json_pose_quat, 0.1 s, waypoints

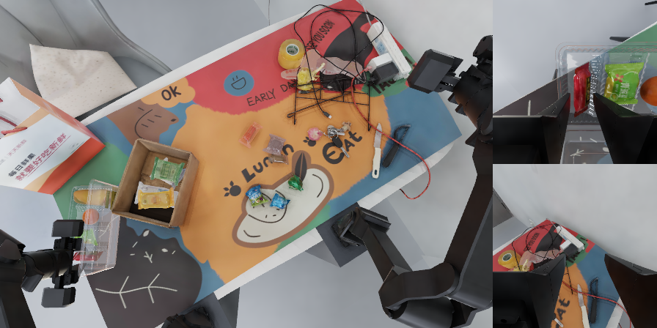R 194 -478 307, 49 -62 -61, -78 -62 0, 49. L 289 400 37, -1 -1 -100, 87 -49 0, 28. Camera 153 1 751, 19 -11 -98, -50 -87 0
{"right": {"position": [0.194, -0.478, 0.307], "rotation": [0.194, 0.807, -0.389, 0.399], "gripper": 0.049}, "left": {"position": [0.289, 0.400, 0.037], "rotation": [0.001, 0.863, 0.504, -0.004], "gripper": 0.028}}

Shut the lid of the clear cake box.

{"right": {"position": [0.194, -0.479, 0.307], "rotation": [0.195, 0.806, -0.391, 0.399]}, "left": {"position": [0.289, 0.400, 0.052], "rotation": [0.001, 0.863, 0.506, -0.001], "gripper": 0.039}}
